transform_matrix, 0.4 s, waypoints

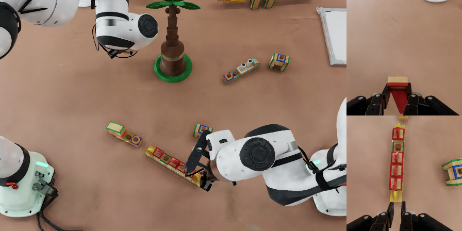R -31 -89 133, 13 23 -96, 89 -46 1, 17. L 469 235 82, 37 44 -82, 72 -69 -4, 31. Camera -236 -6 1048, 40 2 -92, 0 -100 -2
right matrix: 0.446 0.886 0.127 -0.031 0.856 -0.464 0.229 -0.089 0.262 0.007 -0.965 0.133; gripper: 0.017
left matrix: 0.584 0.721 0.373 0.469 0.574 -0.691 0.439 0.235 0.574 -0.042 -0.818 0.082; gripper: 0.031

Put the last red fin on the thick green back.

right matrix: 0.446 0.886 0.127 -0.030 0.856 -0.464 0.229 -0.089 0.262 0.007 -0.965 0.132
left matrix: 0.757 0.653 0.038 0.404 0.638 -0.750 0.173 0.208 0.142 -0.107 -0.984 0.132; gripper: 0.000
